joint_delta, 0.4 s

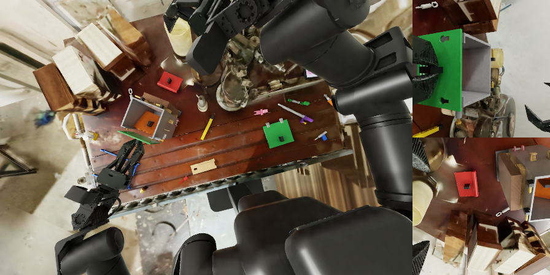R joints -81 -12 60 -85 17 18 76, 560 142 308, 31 53 -79, 57 57 60, 95. L joints 60 39 64 -132 53 22 -45, 337 386 208, 75 -54 -39, -59 -81 0, 10. Camera 288 136 700, 1 1 -100, -25 -97 -1

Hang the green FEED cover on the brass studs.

L490501499498499506500490
